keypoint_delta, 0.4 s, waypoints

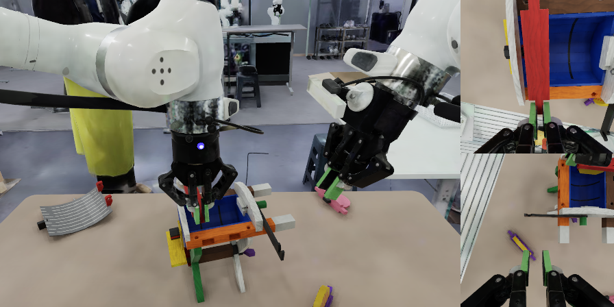R 152 287 463, -47 88 -2, -27 -12 95, 20. L -58 355 491, -1 100 -1, 96 1 27, 10. Camera 567, -1 44 90, 100 2 0

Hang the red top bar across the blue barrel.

R500500500501501496499500505 L500513500491499498509499503
